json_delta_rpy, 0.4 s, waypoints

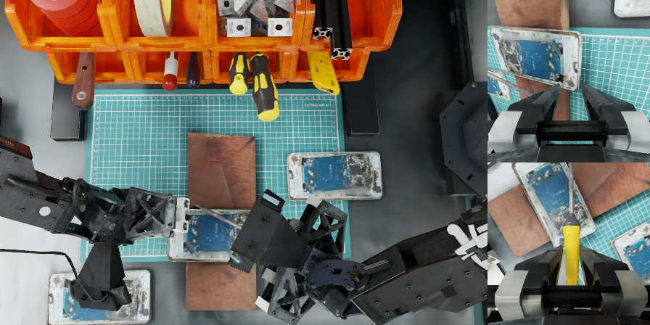R -166 -73 106, 20 34 -92, 87 -49 1, 19. L -123 89 56, -5 -42 -91, 3 91 -42, 27. Camera -151 -9 689, 18 -4 -98, -2 -100 3

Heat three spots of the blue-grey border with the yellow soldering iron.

{"right": {"position": {"x": 57.5, "y": 43.2, "z": -17.4}, "rotation": {"roll": 6.9, "pitch": -4.0, "yaw": -2.8}, "grip": 0.00}, "left": {"position": {"x": -10.0, "y": 11.2, "z": 4.3}, "rotation": {"roll": -0.5, "pitch": -0.1, "yaw": -0.5}, "grip": 0.61}}
